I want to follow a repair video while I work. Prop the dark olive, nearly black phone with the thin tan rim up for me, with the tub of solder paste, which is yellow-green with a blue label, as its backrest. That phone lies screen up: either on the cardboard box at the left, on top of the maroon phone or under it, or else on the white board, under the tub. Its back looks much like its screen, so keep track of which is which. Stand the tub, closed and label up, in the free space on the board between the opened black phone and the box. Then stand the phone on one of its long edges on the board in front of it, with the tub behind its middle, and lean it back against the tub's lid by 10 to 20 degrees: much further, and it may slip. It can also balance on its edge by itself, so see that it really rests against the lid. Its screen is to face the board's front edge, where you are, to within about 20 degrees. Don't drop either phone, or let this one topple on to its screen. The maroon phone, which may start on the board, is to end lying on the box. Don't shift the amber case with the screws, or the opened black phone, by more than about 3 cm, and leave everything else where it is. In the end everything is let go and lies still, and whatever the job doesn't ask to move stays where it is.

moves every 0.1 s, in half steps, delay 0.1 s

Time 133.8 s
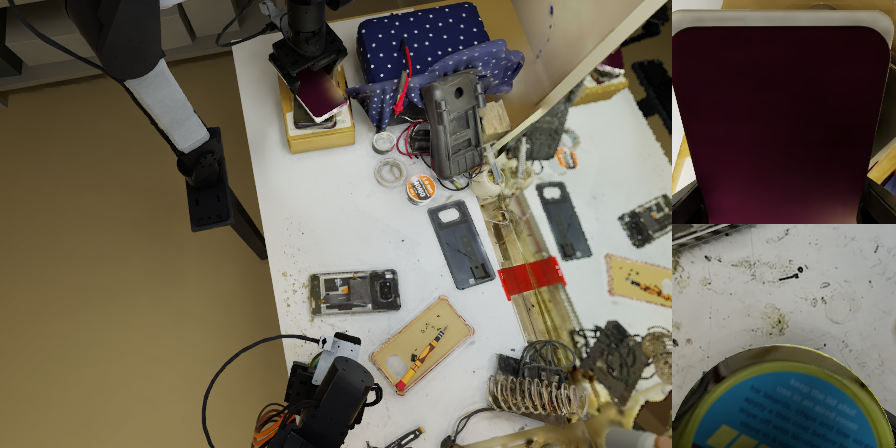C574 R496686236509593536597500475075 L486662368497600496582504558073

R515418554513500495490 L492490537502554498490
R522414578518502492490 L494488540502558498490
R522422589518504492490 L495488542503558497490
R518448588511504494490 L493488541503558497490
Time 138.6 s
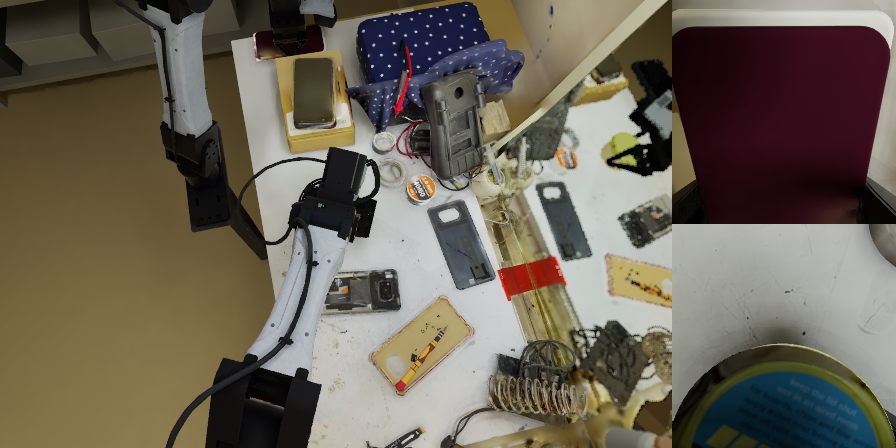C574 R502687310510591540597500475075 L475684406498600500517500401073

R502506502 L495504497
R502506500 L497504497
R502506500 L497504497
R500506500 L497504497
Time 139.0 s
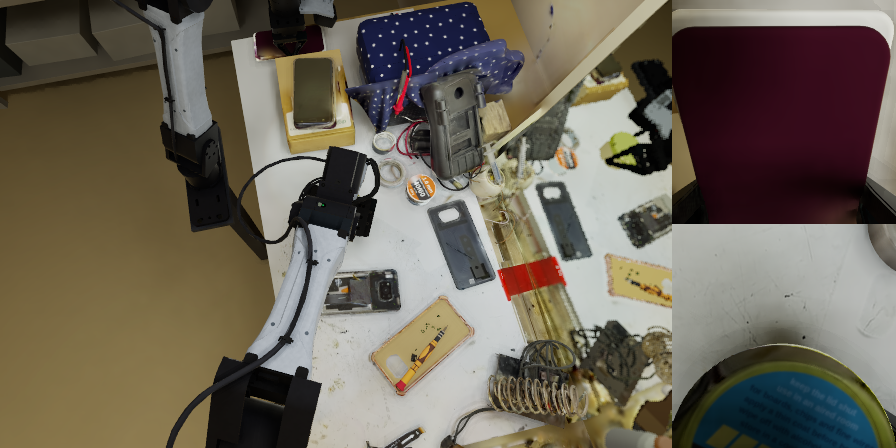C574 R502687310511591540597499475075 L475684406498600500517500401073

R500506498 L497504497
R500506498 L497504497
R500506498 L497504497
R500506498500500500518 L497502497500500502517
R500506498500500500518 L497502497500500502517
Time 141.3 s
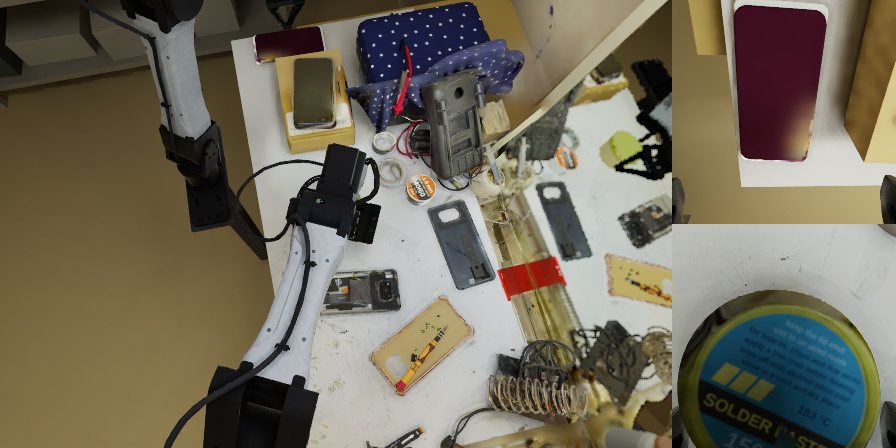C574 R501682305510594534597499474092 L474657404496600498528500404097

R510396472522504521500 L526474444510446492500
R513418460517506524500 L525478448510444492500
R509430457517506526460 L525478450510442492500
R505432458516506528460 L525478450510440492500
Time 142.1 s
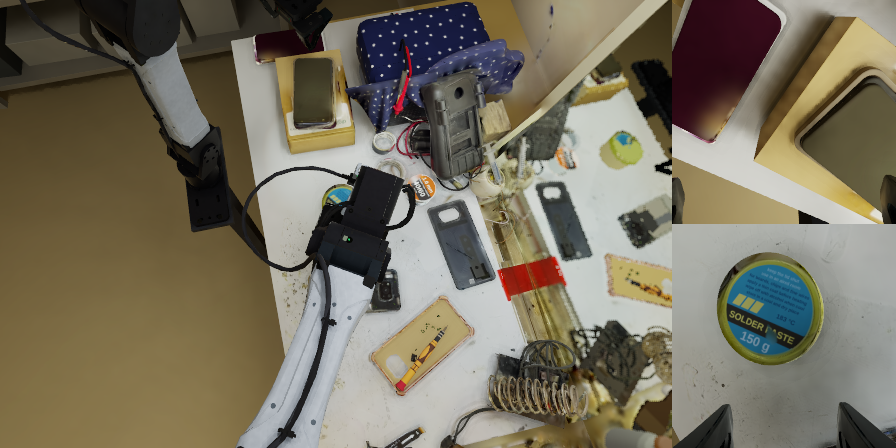C574 R502668295494590543593521469051 L480654387498600502572503431097

R502426462521504525500 L518482453511440494500
R502426462521504527500 L518480455512440492500
R502424462523504527500 L518482455512438492500
R501426459521504527500 L516482456511438494500
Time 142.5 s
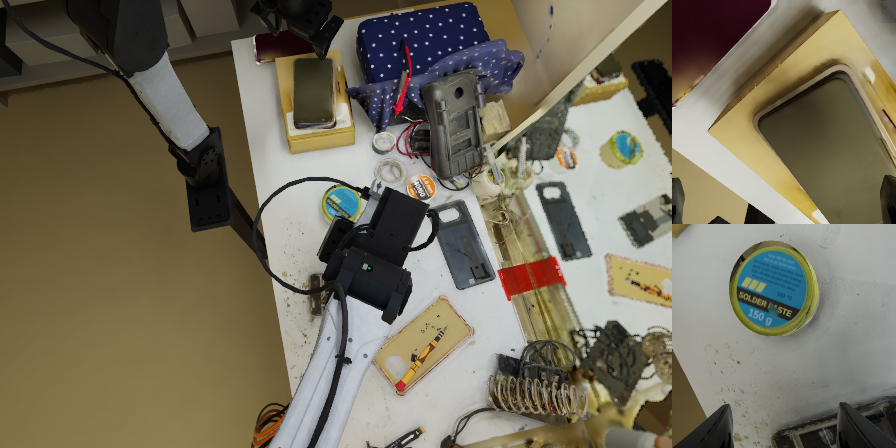C574 R503662289485587548589533468051 L483654379498600504588504452097

R499430459519504525500 L516482456511438494500
R497432465520502523500 L513484460511442494500
R496442472517502518500 L509484469511454496500
R494446478515500516500 L505484475509460496500
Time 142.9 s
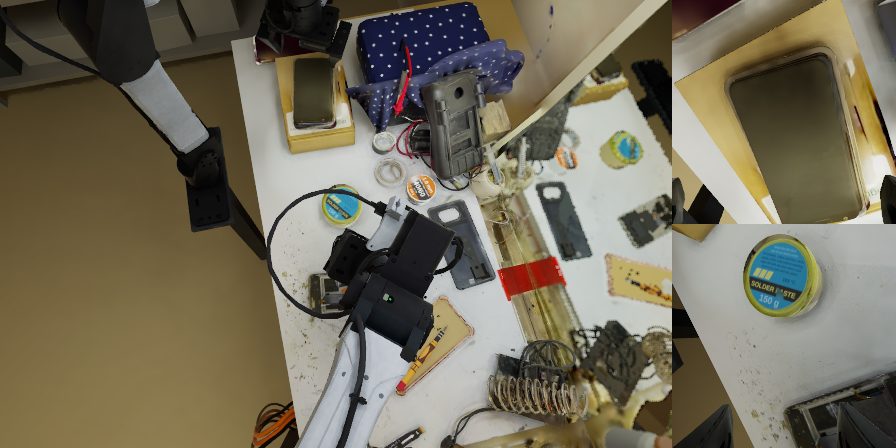C574 R503657284478582552584543467051 L487653372497600507597504477097

R494452480514500513500 L503486478509466496500
R496452481514500511500 L501486478509470498500
R498452481514502509500 L498486479509472498500
R499452484513502507500 L497486483507478497500
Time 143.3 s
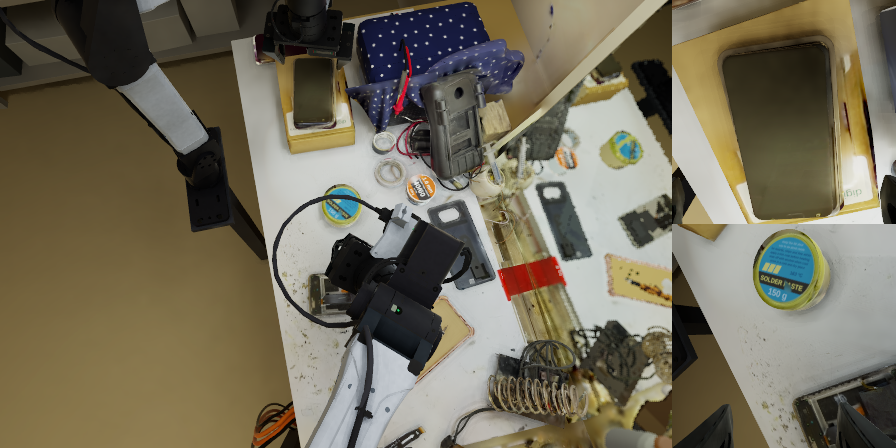C574 R503656283474580554581548467051 L488653369497600508600504493097

R499452484513502507500 L497486483507480497500
R501454484513502507500 L497486483507480497500
R500454482513502507500 L500486482507482497500
R499456484511502506500 L497486487506486499500
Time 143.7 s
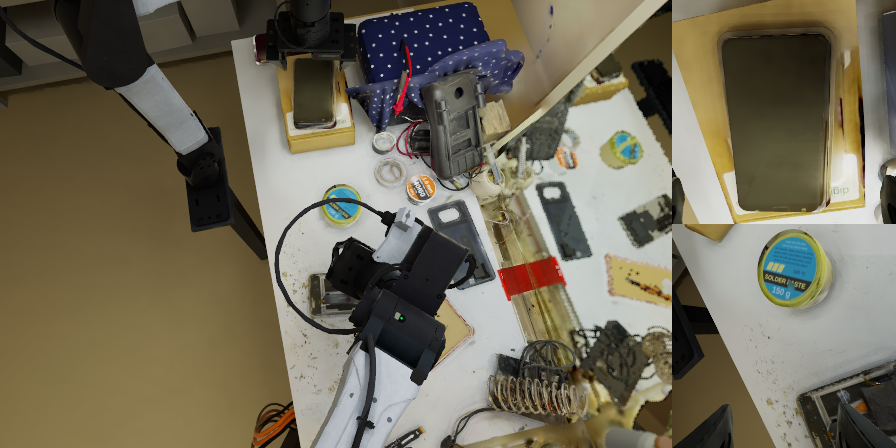C574 R503654281473579555580550468051 L489653367497600509600503503097

R499458487511500504500 L496488491506492499500
R500460490511500504500 L495488497506496499500
R500460490511500504500 L495488497507498497500
R500460490510500502500 L495488497506500499500
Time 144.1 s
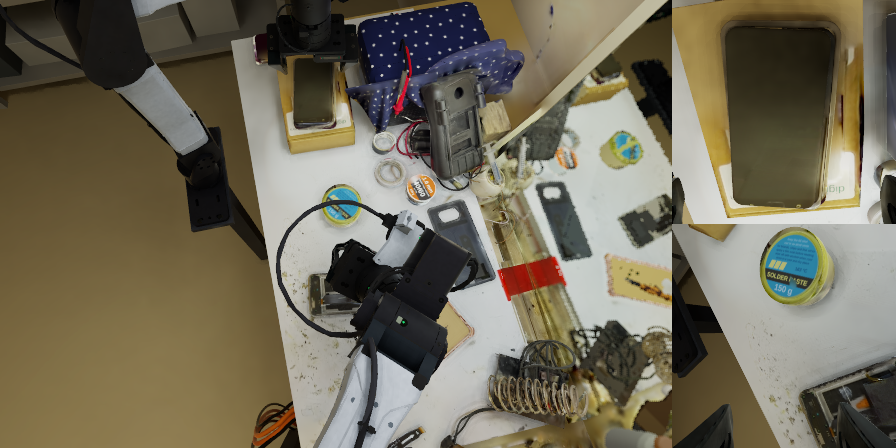C574 R502654281472578555579551468051 L489652366496600509600503507097

R500462490510500502500 L493488496
R501466494510500502500 L496488499
R499478496506500501500 L498492500
R498494498 L500496500
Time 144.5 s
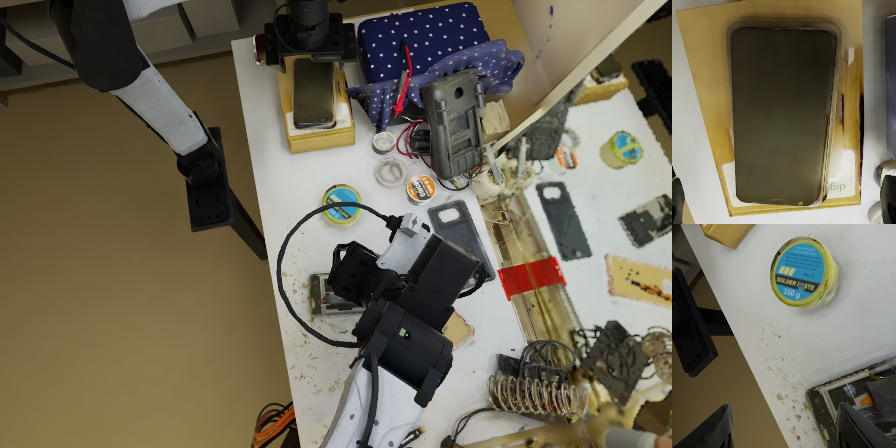C574 R503649280471576559579553469051 L489651366497599511600503507097

hold
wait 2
L501522516490500498500
L501546533482502498500
L500546527482504500500
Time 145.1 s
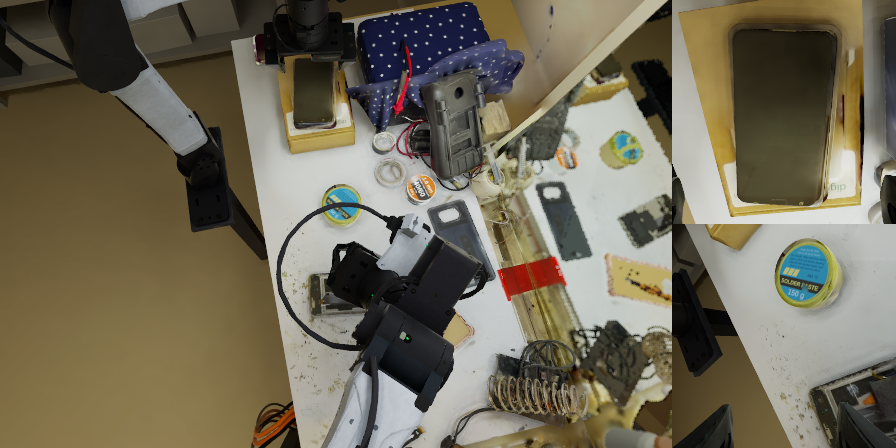C574 R502649280471575559578554470051 L488651367497599511600502508097

L500558518479506502500
L503558513482508500500
L503560517482506498500
L501556513482506500500
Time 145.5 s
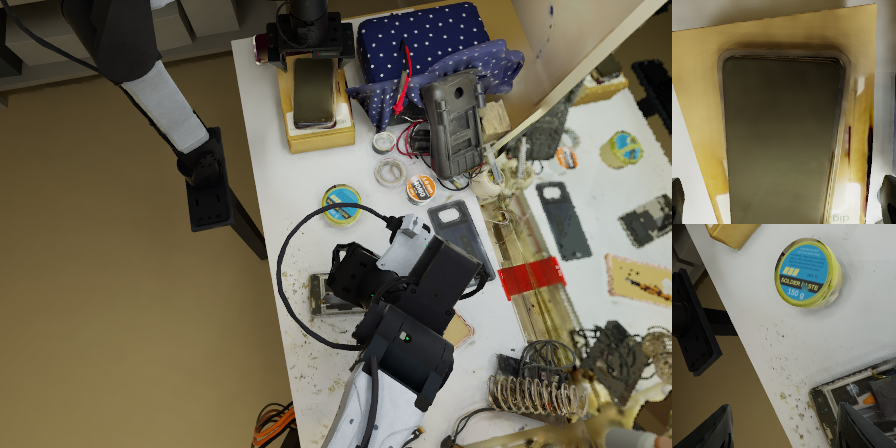C574 R502649280471575559578554470051 L488657371497600506600502508097

L501540506486504499500
L502536500490504500500
L502536500492504500500
L500536500492502500500
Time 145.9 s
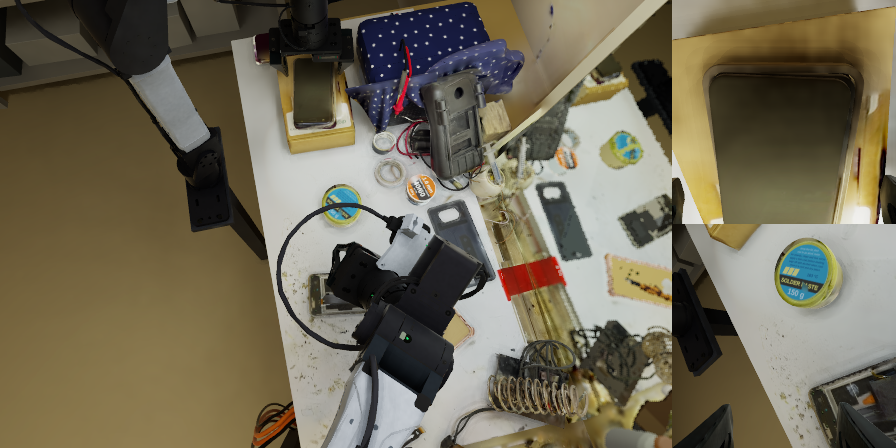C574 R502649280471575559578554470051 L488663373497600501600502506097

L500536500492502500500
L500534500492502500500
L500534500492502500500
L498534500492500500500
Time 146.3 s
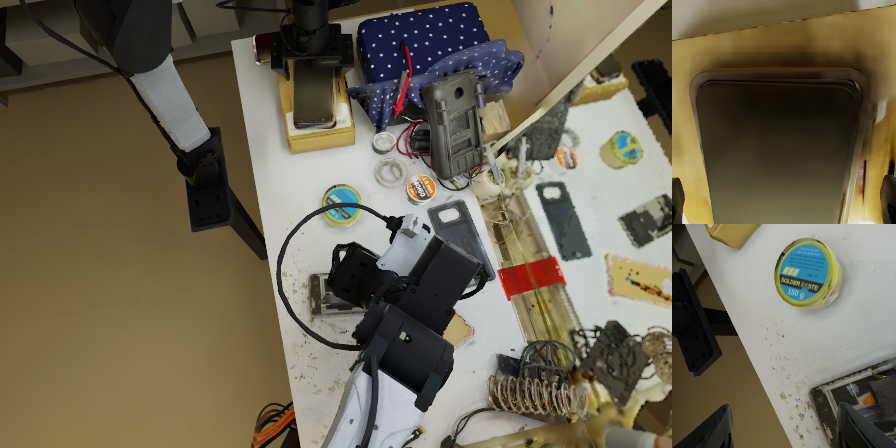C574 R502649280471575559578554470051 L489666373498600501600502506097

L498528500492500500500
L498522500492500500500
L500520502492500500500
L500518502494500501500
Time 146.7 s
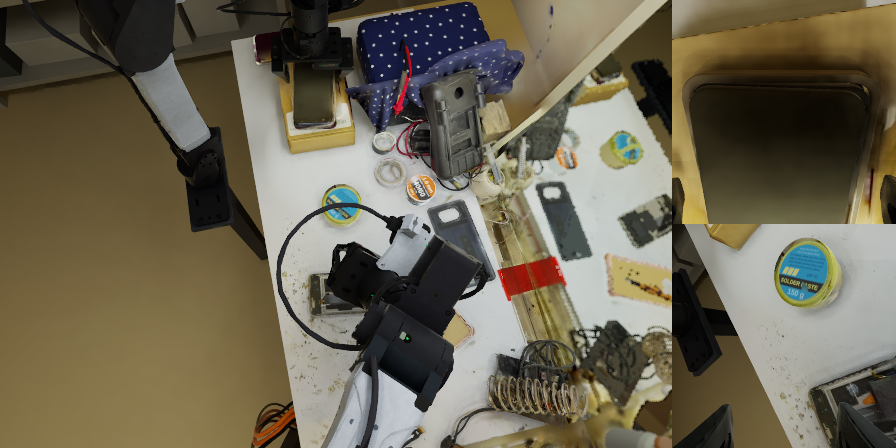C574 R502649280471575559578554470051 L488668373497600501600503506097

L500518500494500501500
L500514498
L500508500
hold
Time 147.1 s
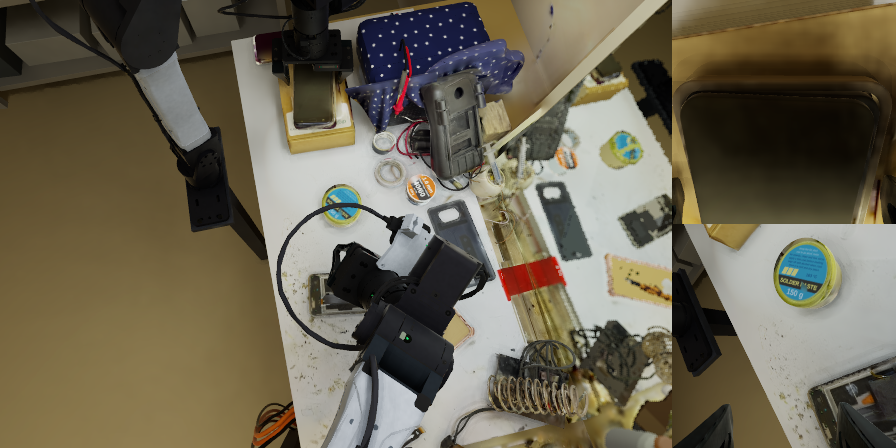C574 R503649280471576559578554469051 L488670373497600498600503506097

hold
hold
hold
L500500500500500500469
